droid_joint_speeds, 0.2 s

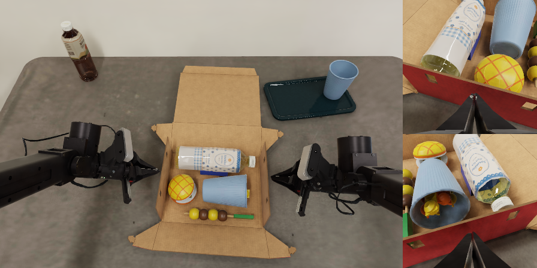R joints 0 89 41 -10 -51 -54, 317 -170 81, 30 77 -56, 93 -37 -1, 0. L joints -7 98 50 -12 50 54, 334 125 80, 20 -80 -57, -97 -25 1, 0. Camera 1 -4 718, 57 2 -82, 1 -100 -1

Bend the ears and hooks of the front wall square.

[-0.35, -0.31, 0.00, -1.03, -0.26, -0.82, 1.00, 0.29, -0.30, -0.08, -0.80, 0.27, 0.67, 1.00]
